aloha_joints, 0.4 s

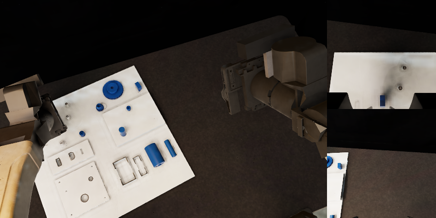R joints 1 71 70 -41 1 0, 333 -248 219, 74 0 -67, 0 -100 1, 73. L joints -10 116 90 -29 -7 -11, 479 182 61, 57 3 -82, 6 -100 1, 26. Camera 162 16 756, 34 -16 -93, -40 -92 1
[-0.166, 2.033, 1.565, -0.508, -0.122, -0.189, 0.35, 0.012, 1.240, 1.229, -0.719, 0.016, -0.001, 0.99]

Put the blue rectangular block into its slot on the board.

[-0.171, 2.107, 1.606, -0.513, -0.130, -0.210, 0.34, 0.012, 1.240, 1.229, -0.719, 0.016, -0.001, 0.99]
